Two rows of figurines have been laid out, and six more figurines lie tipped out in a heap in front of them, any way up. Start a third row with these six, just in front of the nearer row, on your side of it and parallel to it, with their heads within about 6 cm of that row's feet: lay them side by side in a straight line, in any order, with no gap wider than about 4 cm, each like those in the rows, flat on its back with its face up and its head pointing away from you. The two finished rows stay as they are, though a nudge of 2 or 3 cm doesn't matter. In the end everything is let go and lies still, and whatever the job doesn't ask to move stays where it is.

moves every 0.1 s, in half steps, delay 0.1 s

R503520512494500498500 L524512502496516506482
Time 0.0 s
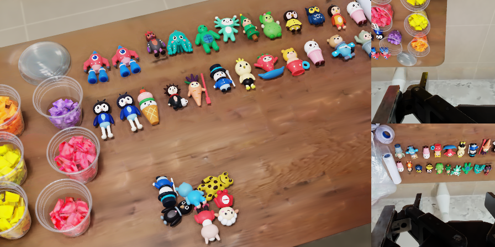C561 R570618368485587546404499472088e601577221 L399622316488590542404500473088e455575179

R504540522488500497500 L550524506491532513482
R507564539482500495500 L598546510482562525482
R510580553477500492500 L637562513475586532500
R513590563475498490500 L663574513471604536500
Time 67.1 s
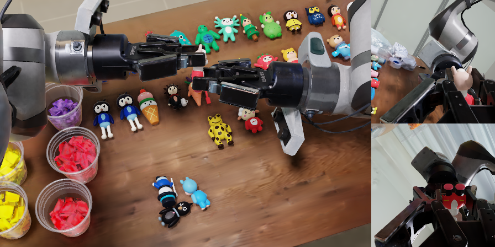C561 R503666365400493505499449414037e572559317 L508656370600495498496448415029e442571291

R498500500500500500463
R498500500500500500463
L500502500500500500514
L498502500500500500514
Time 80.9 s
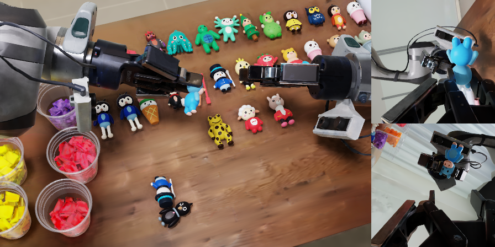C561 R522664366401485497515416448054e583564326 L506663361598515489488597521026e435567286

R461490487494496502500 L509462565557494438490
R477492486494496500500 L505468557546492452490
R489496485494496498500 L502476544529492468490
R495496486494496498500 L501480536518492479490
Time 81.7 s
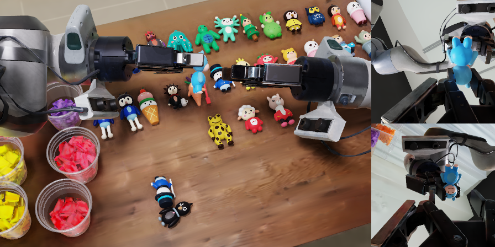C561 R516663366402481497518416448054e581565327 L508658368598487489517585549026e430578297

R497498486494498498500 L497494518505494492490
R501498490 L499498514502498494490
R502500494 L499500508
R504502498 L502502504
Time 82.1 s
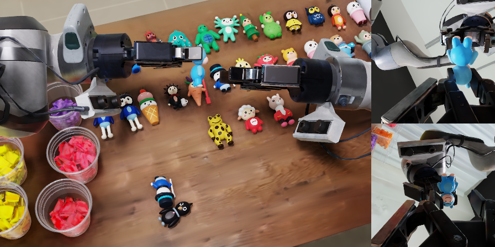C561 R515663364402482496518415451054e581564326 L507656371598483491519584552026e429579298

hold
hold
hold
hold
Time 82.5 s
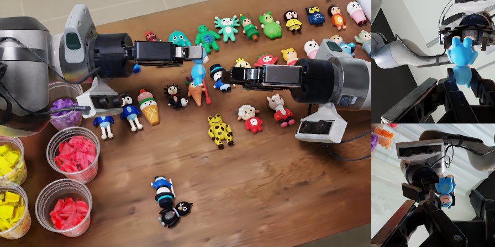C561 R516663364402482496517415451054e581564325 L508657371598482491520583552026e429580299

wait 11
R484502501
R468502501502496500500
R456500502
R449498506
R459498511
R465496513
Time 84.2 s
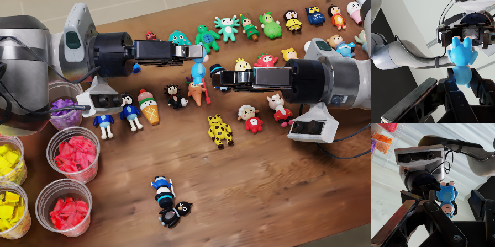C561 R511663363402483492519415451054e579564325 L508656371598482491520583552026e429580299

R471496516
R477494516498506502500
R477494516498506502500
R475494516498506502500
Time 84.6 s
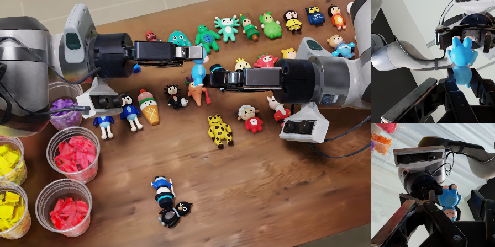C561 R508663362402483491519415450054e578564325 L508656371598482491520583552026e429580299

R477494516498506500500
R477492514498506500500
R477492514498506500500
R479490514498506502500
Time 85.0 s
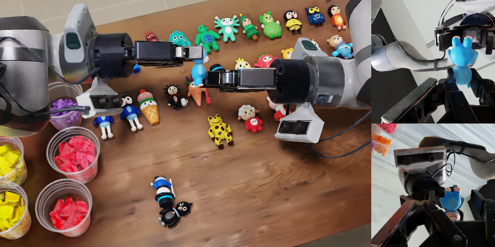C561 R506663362402483492519415451054e577564325 L508656371598483491520583552026e429579299

R481490514498506502500
R485490515498506502500
R489490515498506502500
R489490515498506500500
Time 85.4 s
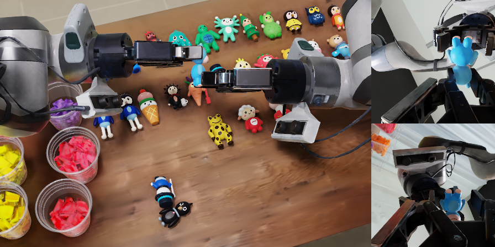C561 R504663362402483491519415451054e577564325 L508656371598483491520583552026e429579299

R491490515498506500500
R491492511
R495492508
R498494504
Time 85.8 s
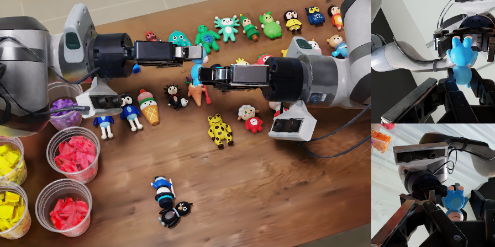C561 R503662364402483494518415451054e576563325 L507656371598483491520583551026e429579299

hold
hold
hold
hold
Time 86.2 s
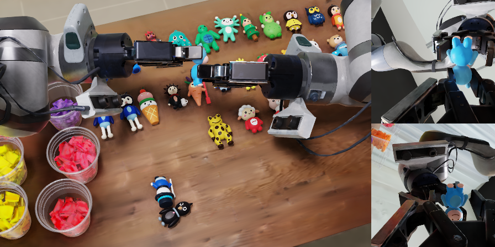C561 R503661365402483494518415451054e576563324 L507656371598483491520583551026e429579299

R500502496
R500502496
hold
hold
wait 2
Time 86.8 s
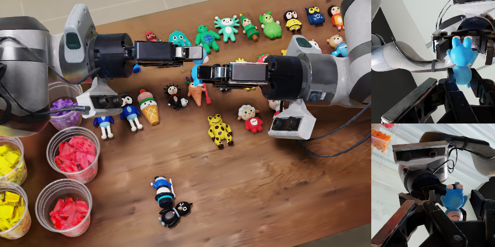C561 R503662364402483494518415451054e576563324 L508657371598483491519583551026e429579299

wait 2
R500500500502502500460
R500500500502502500460
R500500500502500500460
R502500498502500500462
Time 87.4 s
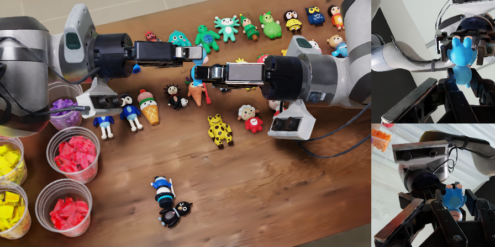C561 R503662364402483495518414451038e576563324 L508657371598483491519584551026e429579299

R502500498502500500462
R502500498502500500462
L500498500500500500514
L500498500500500500514
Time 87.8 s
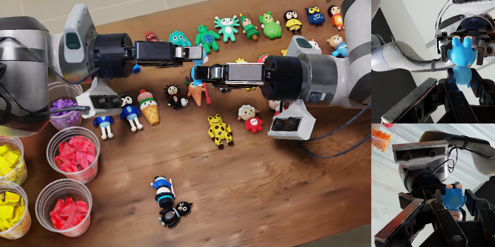C561 R503662364402483495518415451038e576563324 L508657371598483491519584551026e429579299

L478502502500500500514
L455506504500500500508
R524506502500500498490 L434518497497500508513
R548510504498500496490 L419524489493500515513
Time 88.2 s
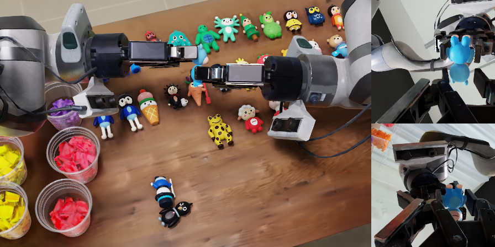C561 R503662364402483495517415450038e577563324 L505658371598485491518584552040e429579298

R577530512497498468490 L432534468483498537513
R601548516495496443490 L450544448473496556500
R614556525491498419490 L472550429468492572500
R616548528488500407490 L485550414465488579500
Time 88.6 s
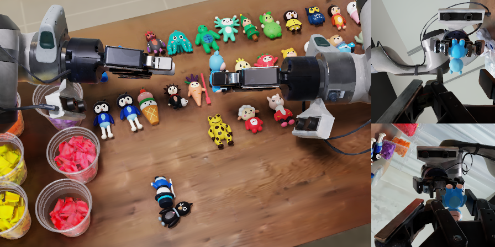C561 R513670366400500495502413451038e579561320 L495665369600503492500590544053e429574294

R612542527488502401490 L490550407467484582500
R608542523488504399490 L488554405467480582500
R603548520490506397490 L484556404469476580500
R601556520490508397490 L480560406471472580500
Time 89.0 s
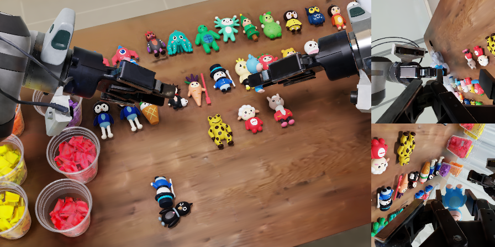C561 R534680372418556496451425456038e582552300 L494675357587548496454586524053e436560275

R599562522492510399490 L477562408474468578500
R600566526494510399490 L479562408476466578500
R600568528496512401490 L479560410480464577500
R600568532498514402490 L481560412484462577500
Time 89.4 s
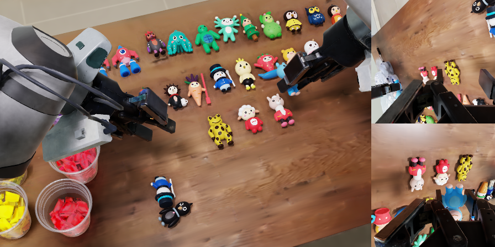C561 R549689375453588497419456460038e582550292 L491684347564577500423564505053e441554261

R580570529501512420490 L480554420488462569500
R564576525499512436490 L482550426493464564500
R543584520497508462490 L485540441496472548500
R525588516496506480490 L488532453497478536500
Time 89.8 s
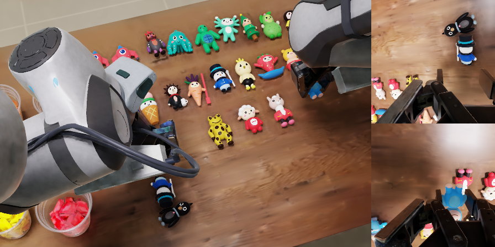C561 R561696378493600500407493465038e580551295 L488692336531595503406531485053e444551253

R515580515495502490490 L490520469498486520500
R511570515495502494490 L492512481497494510500
R507558517496502496490 L493506489
R505548518 L495504492
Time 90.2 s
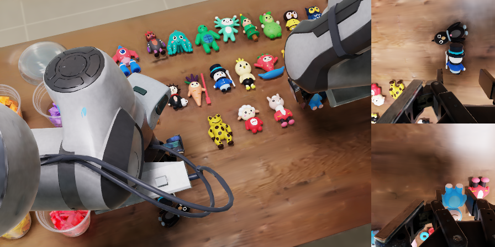C561 R563706378498600500406498466037e578553303 L487694333520598505405520478053e445551252

R503540516 L495502492
R501536516 L495502492
R501530514 L497502492
R501524514 L497502494
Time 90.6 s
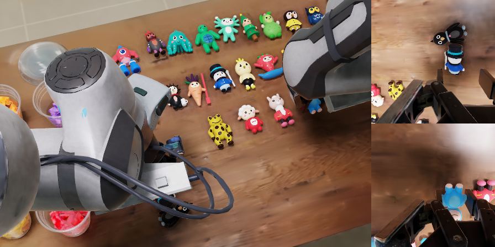C561 R563709378498600501406498466037e577554307 L487695332519598505405520478053e445551252

R501522514 L498500496
R501518514
R499518514
R499518514
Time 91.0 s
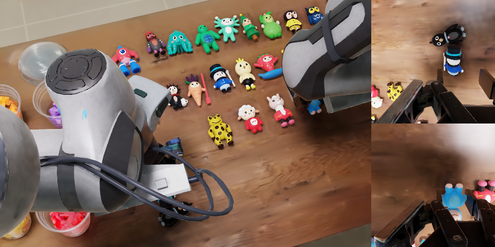C561 R563710378498600501406498466037e577555309 L487695332519598504404519478053e445551252

R501518512
R501514508
R502510504
hold
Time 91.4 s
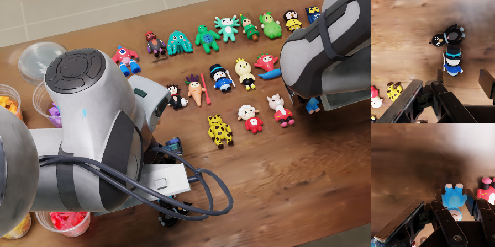C561 R563712380499600499406499466037e576556312 L487695332519598504404519478053e445551251

R500496498
R500492496
R500492494
R500492494
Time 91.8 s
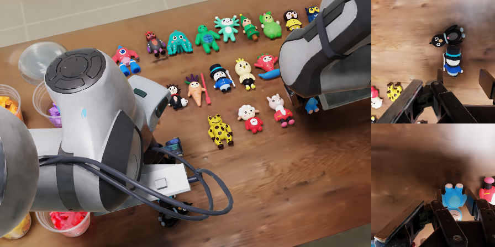C561 R563713380499600499406499467037e576557313 L487695332519598504404519478053e445551251

R500492496
R500492496
R500492496
R500492496
R500494496
R500496494
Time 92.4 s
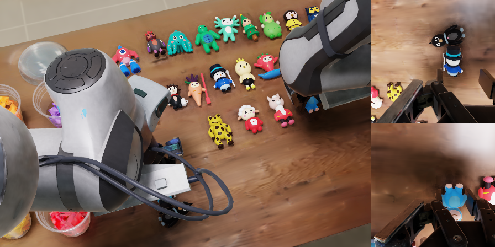C561 R563712380499600499406499467037e576557313 L487695332519598504404519478053e445551251

R500500494
R500502494
hold
hold
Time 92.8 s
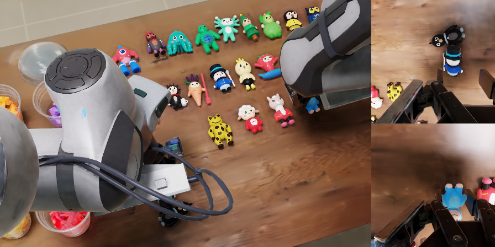C561 R563712380499600498406499467037e576556312 L487695332519598504404519478053e445551251

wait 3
R498506506 L506522495502492496500
R497512508 L511544489503486492500
R497512508500500500514 L515564487503482492500
R500512506500500500512 L517580485505486492500
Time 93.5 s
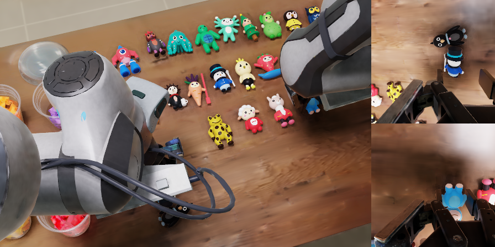C561 R563712379499600499406499467037e576556312 L487696331520598505406521474053e446551252

R500486506500500500512 L515580491504492496500
R500460504500500500507 L514574497
R501432516 L510562503
R504412524 L511550507
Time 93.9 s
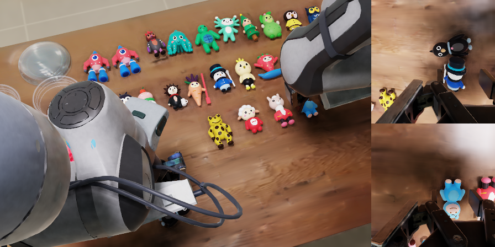C561 R563710380499600499406499466050e577555310 L489704329522597506408523469053e448554259

R506416529 L511538511
R509432541 L509532509
R512452549 L507528509
R514470551 L505526506
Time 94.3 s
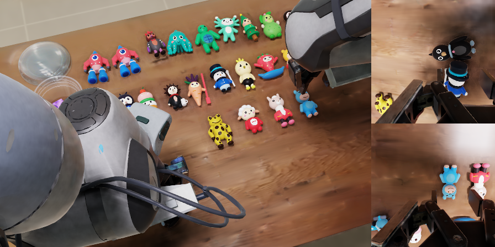C561 R563698384499600500406499466050e578552301 L490708329522597506408523469053e449555264

R512482551 L503526506
R510490547 L503524506
R507498535 L502524506
R508504531 L502522506
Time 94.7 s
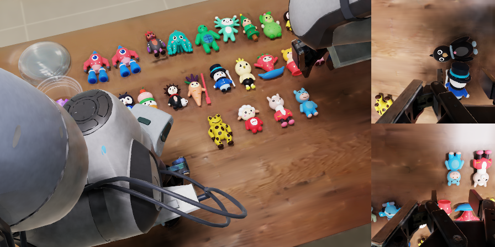C561 R564693389499600501405499468050e579552300 L491709329523597506408523469053e450556265

R508506529 L502522506
R508506531 L502522506
R507506533496496500500 L500522506
R507506535496496500500 L502522504
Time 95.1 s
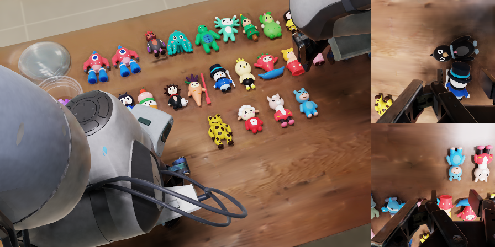C561 R564691391499600501405499468050e579552301 L491710330523597507408524469053e450556266

R508510531494496500500 L502516502
R506512525494496500500 L504510502
R506514521494496500500 L504504502
R507516519496496500500
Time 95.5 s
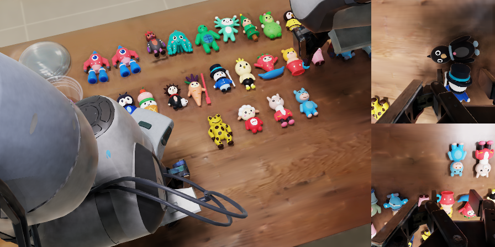C561 R564690393499600501405499468050e579552301 L491713330522597507408524469053e451558269

R507516517496496500500
R507516517496496500500
R505514514496496500500
R503512512
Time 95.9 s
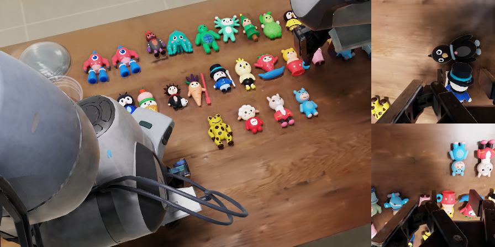C561 R565691394499600500405499468050e579553303 L491713330523597507408524469053e451558269

R499506508
hold
R496496498
R496494496
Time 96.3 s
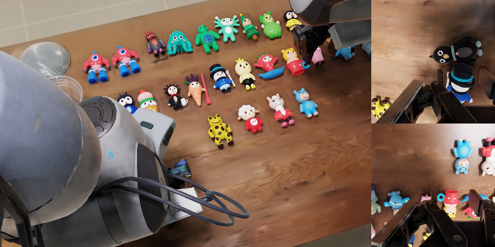C561 R566693396499600498406499467050e578554306 L491713330523597508408524469053e451558269

R497494494
R497494494
R497494494
R497494494
R497494494
R497496494
R497496494
R497498494
R498500494
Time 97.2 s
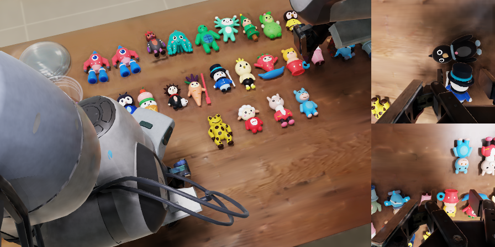C561 R565692396499600499406499467050e578554306 L491713330522597508408524469053e451558269

R498500496
hold
hold
hold
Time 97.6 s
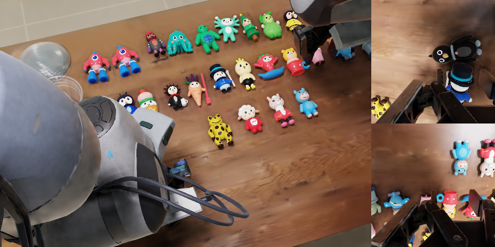C561 R565692395499600498406499467050e579553305 L491713330522597508408524469053e451558269

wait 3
L498500498500500500460
L500500498500500500460
L500500498500500500460
L500498498500500500462
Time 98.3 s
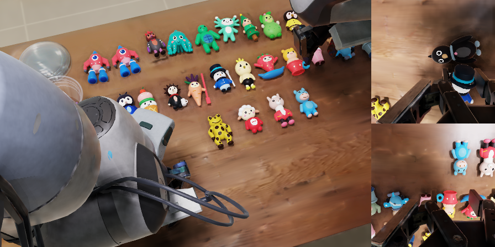C561 R565692395499600498406499467050e579553305 L491713330522597508408524469038e451558269

L500498498500500500462
L500498498500500500462
L500496498
L500492498
L500488498
L500482500
L500484500
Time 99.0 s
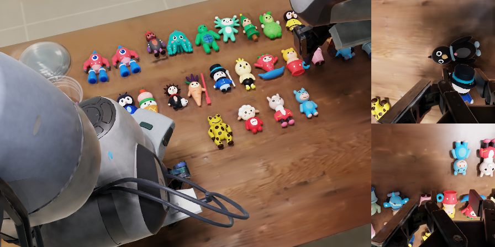C561 R565692395499600498406499467050e579553305 L491712330522597508408524470038e451558269

L500486500
L500490498
L500494496
L500496496
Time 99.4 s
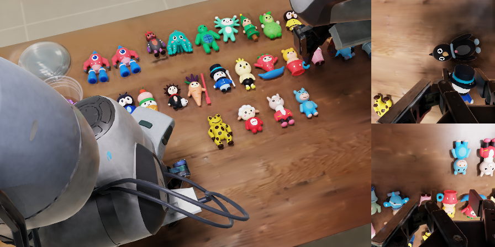C561 R565692395499600499406499467050e579553305 L491711330522597509408524470038e451557268

L502496496
L502496498
L502496500
hold
